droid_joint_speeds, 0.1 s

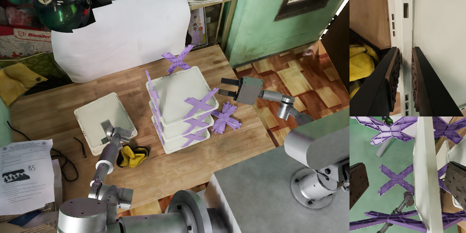R joints 105 -109 -62 -47 103 70 -35, 580 -196 385, 57 82 0, -1 0 -100, 77. L joints 48 110 -86 -20 5 37 -133, 644 357 114, 34 6 -94, 93 14 34, 11. Torso joints 103. Base. Camera 7 261 1408, 44 -17 -88, -36 -93 0

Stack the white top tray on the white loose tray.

[0.00, 0.00, 0.00, 0.00, 0.00, 0.00, 0.00, 0.00, 0.00, 0.01, 0.05, 0.04, -0.01, -0.04, -0.02, 1.00, 0.000, 0.000, 0.000, 0.00]
